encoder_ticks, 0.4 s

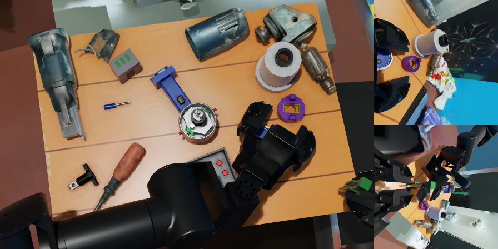R joints 21 -85 36 -103 -40 -30 20, 276 -249 117, 37 78 -51, 90 -43 0, 15. L joints -28 14 -78 -84 48 12 42, 412 -144 29, 73 -40 -55, -48 -88 0, 63. Camera 192 28 1016, 19 1 -98, 7 -100 0
2285,1086,2461,873,1592,1705,2273,15,1735,2205,1158,1089,2590,2183,2521,63

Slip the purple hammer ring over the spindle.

2285,1086,2461,873,1592,1705,2273,0,1727,2171,1162,1158,2585,2164,2491,64
